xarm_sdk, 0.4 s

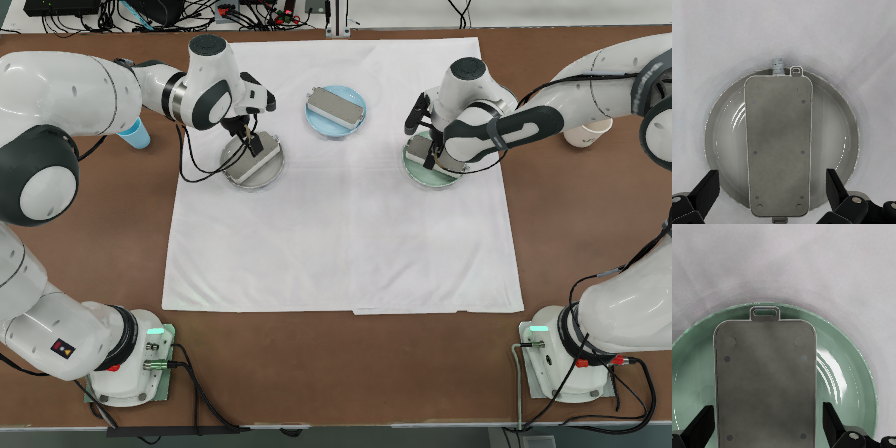R 497 -259 24, 1 0 -100, 89 -46 1, 88. L 500 270 92, -1 1 -100, -73 -69 0, 89. Camera -95 18 1033, 36 1 -93, -1 -100 -1
right.set_servo_cartesian([497.4, -259.1, 24.4, 179.6, -0.1, 62.6])
right.set_gripper_position(847)
left.set_servo_cartesian([500.4, 269.7, 92.0, 179.9, 0.9, -46.7])
left.set_gripper_position(850)

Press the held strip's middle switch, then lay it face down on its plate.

right.set_servo_cartesian([496.7, -260.1, 56.7, 179.6, -0.1, 62.6])
right.set_gripper_position(850)
left.set_servo_cartesian([498.7, 269.1, 50.3, 179.9, 0.2, -46.6])
